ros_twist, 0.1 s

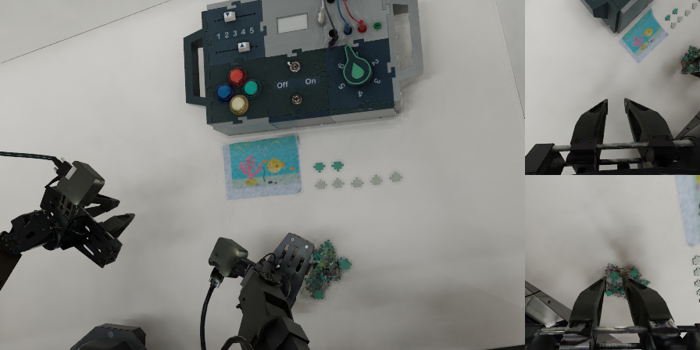R 178 -7 27, 0 1 -100, 91 -42 -1, 27. L 282 266 137, 24 -22 -94, -61 -79 3, 30. Camera 292 -200 859, 7 29 -95, 2 -96 -29

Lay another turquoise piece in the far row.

right_twist: {linear: {x: 0.005, y: -0.007, z: -0.016}, angular: {x: 0.00, y: 0.00, z: 0.00}}
right_gripper: {position: 0.026}
left_twist: {linear: {x: 0.000, y: 0.000, z: 0.000}, angular: {x: 0.00, y: 0.00, z: 0.00}}
left_gripper: {position: 0.030}
